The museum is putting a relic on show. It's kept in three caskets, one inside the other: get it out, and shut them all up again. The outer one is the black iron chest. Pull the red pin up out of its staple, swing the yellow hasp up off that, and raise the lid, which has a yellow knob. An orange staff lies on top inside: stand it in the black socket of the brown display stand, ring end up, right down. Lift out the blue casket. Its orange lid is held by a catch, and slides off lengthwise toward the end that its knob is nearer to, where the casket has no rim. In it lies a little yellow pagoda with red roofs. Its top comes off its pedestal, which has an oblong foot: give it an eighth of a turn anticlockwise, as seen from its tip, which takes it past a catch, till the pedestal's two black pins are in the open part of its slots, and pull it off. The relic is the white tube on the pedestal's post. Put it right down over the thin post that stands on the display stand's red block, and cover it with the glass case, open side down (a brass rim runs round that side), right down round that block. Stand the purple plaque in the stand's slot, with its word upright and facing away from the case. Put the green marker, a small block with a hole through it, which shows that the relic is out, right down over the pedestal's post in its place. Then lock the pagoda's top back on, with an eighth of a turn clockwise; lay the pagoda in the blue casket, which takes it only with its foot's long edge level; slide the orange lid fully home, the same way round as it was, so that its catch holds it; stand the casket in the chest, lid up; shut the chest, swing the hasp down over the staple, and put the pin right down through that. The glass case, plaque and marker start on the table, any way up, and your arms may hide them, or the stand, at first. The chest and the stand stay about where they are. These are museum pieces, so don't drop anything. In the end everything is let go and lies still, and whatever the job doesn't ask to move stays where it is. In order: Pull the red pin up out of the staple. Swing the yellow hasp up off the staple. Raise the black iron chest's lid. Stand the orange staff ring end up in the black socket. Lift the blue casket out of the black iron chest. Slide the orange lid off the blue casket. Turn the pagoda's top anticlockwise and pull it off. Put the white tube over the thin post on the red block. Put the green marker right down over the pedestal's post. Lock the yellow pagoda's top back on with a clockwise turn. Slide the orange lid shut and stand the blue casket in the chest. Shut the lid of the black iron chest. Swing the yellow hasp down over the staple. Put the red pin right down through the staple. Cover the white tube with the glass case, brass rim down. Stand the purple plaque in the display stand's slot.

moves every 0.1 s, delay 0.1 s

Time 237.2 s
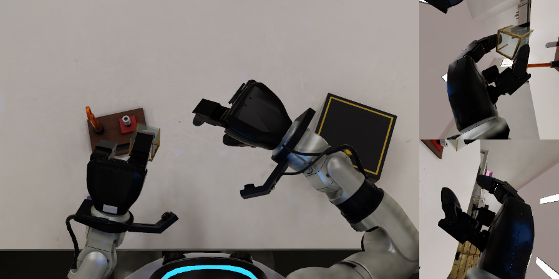C570 R498678319445579526425439527047e564678274 L471690317520553582458581458039e438697240

L535494502514515507490
L533494501512514506490
L530495500510513505490
L525496499509511504490
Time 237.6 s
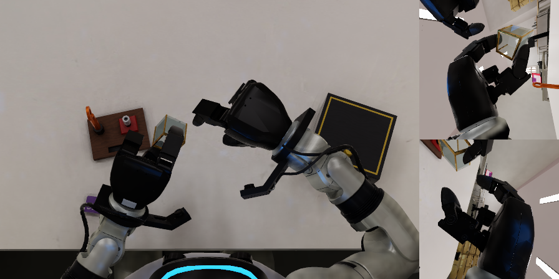C570 R498678319445579526426439527047e564678274 L481687318529541586445581480039e438698247

L517498498505507502490
L514498498504506501490
L514496499504506500490
L515496499504507500490
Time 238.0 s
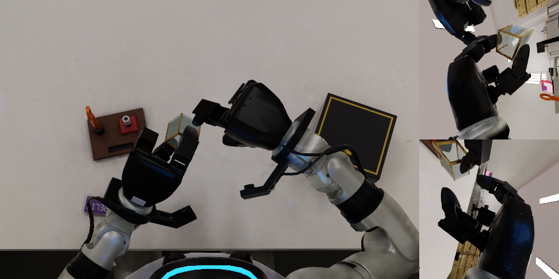C570 R498678319445579526426439526047e564678274 L486687319533536587439579490039e438699250

L514496499504506500490
L513497498503506500490
L513496499503505500490
L513496499503505500490
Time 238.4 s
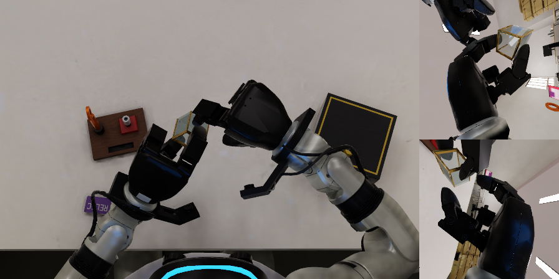C570 R498678319444579527426439526047e564678274 L489686319537533587437577497039e439699253

L510497498502504499490
L507498497501503499490
L505498497500502498490
L505498498500502498490
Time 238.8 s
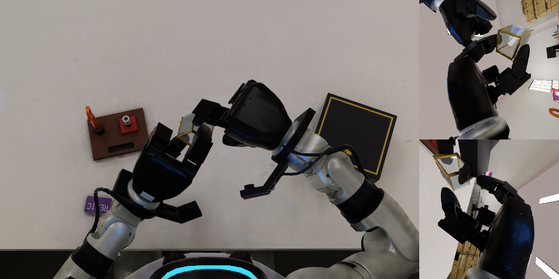C570 R498678319444579527426439526047e564678274 L490686320538532587435576500039e439699255

L505497498500502498490
L504497498500502498490
L503498498
L502498498
L502498499
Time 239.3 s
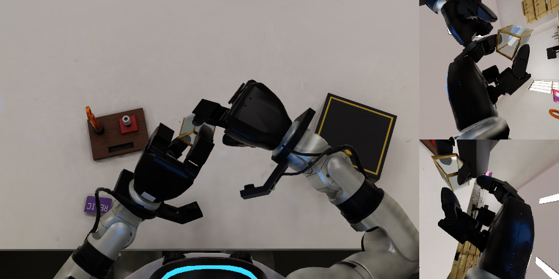C570 R498678319444579527426439526047e564678274 L491686319539532586436576501039e439699255

L501498499
hold
hold
hold
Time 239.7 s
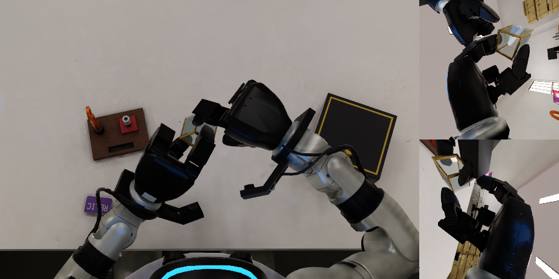C570 R498678319444579527426439526047e563678274 L492685319540531586436577502039e440699255

hold
R497505502
R494509503
R493512504
R493511503
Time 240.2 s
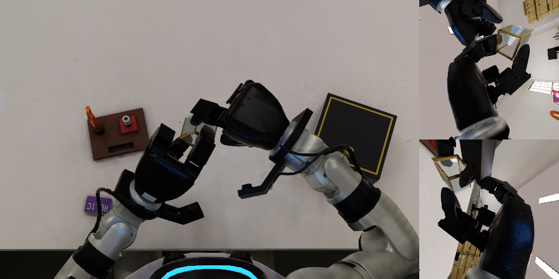C570 R497679319444578527426438526047e563679275 L492685319540531586436577502039e440699255

R496507502
R496506502
R496507502
R495508503
